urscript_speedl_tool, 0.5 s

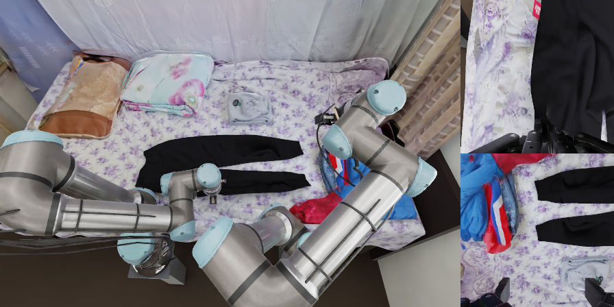R 347 649 549, 2 87 49, -100 0 4, 88. L -79 985 452, -2 97 26, -7 -26 96, 9. Camera 1071, 0 83 55, 100 1 0

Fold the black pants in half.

speedl(in_tool([0.000, 0.000, 0.000, 0.00, 0.00, 0.00]), a=5) # right
rq_move(0) # right
speedl(in_tool([0.000, 0.008, -0.007, 0.03, 0.01, 0.00]), a=5) # left
rq_move(255) # left
